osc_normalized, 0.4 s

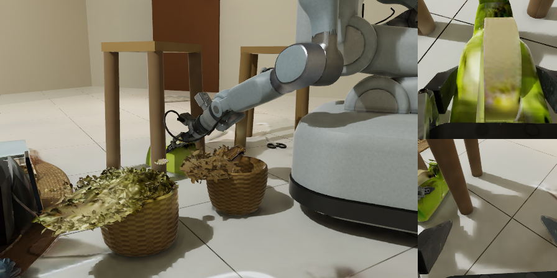R 302 -216 227, 81 10 -58, 13 -99 1, 101. L 487 37 78, 77 -15 -62, -20 -98 -1, 79. Camera -152 1068 401, 43 -88 -23, -90 -44 0

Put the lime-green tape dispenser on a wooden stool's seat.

[0.000, 0.000, 0.000, 0.000, 0.000, 0.000, -1.00, -0.021, 0.007, 0.053, -0.002, -0.002, 0.003, 0.25]
